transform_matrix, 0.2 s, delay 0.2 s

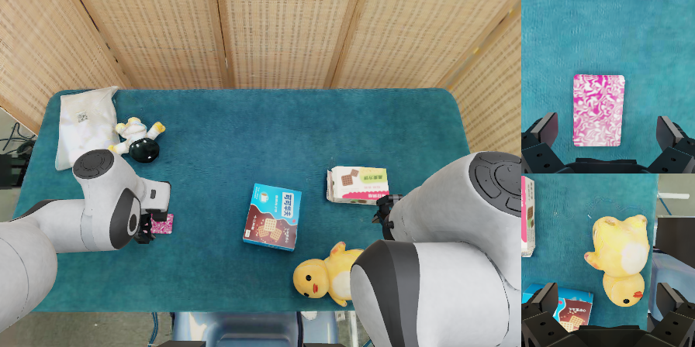R 327 -247 301, -2 -3 -100, -100 -3 2, 85. L 418 273 67, -9 0 -100, -100 -2 9, 85. Camera 240 -20 876, 37 1 -93, 2 -100 0
right matrix: 0.033 -0.999 -0.021 0.327 -0.999 -0.033 -0.025 -0.247 0.025 0.022 -0.999 0.301; gripper: 0.085
left matrix: 0.022 -0.996 -0.087 0.418 -1.000 -0.021 -0.005 0.273 0.003 0.088 -0.996 0.067; gripper: 0.085

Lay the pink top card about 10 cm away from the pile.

left matrix: 0.005 -0.996 -0.089 0.426 -1.000 -0.005 -0.001 0.279 0.001 0.089 -0.996 0.034
